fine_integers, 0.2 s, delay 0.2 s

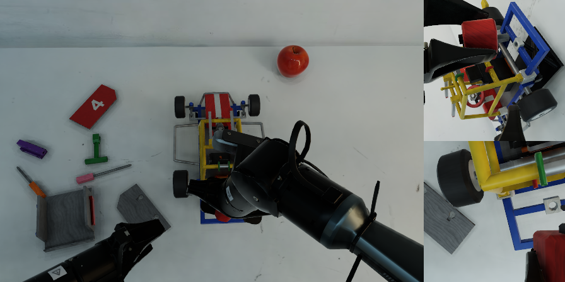R 312 -2 135, 19 17 -97, -18 -96 -20, 42. L 258 120 135, 58 -68 -45, -22 41 -89, 55. Camera 97 23 684, 53 0 -85, -1 -100 0
31165,-239,13540,-29279,2921,-2628,4172,25846,12032,13485,-7059,22701,-13420,5520

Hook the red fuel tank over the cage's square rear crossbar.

33381,-456,12850,-30642,-43,-5630,0,25851,12038,13493,-7074,22684,-13444,5541
